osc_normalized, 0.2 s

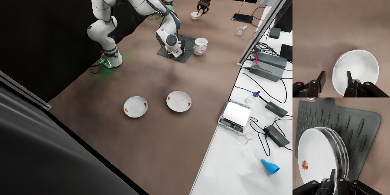R 451 -213 76, -21 61 -76, 26 -72 -65, 7. L 403 540 61, -25 -1 -97, -97 -2 25, 44. Camera 850 -1139 860, -36 42 -83, 83 55 -8

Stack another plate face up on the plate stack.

[0.009, -0.024, 0.043, 0.000, 0.000, 0.000, 0.52, -0.002, -0.001, -0.001, 0.009, -0.004, 0.004, 0.90]
